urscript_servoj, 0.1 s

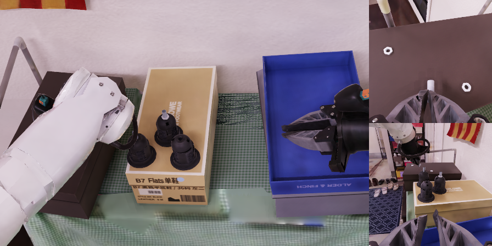R joints 7 -51 -15 -69 82 3 51, 552 -2 213, 17 93 -34, 98 -18 -1, 15. L joints -19 -46 25 -72 -161 -8 79, 577 399 146, 31 50 -81, 91 -41 10, 7. Camera -2 3 957, 61 18 -78, 11 -98 -14
servoj([0.1139, -0.8892, -0.2611, -1.2046, 1.4375, 0.0559, 0.8824]) # right
rq_move(212) # right
servoj([-0.3299, -0.8040, 0.4408, -1.2499, -2.8185, -0.1334, 1.3817]) # left
rq_move(235) # left

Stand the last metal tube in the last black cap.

rq_move(211) # right
servoj([-0.3740, -0.7852, 0.4543, -1.3087, -2.7881, -0.0077, 1.3818]) # left
rq_move(255) # left
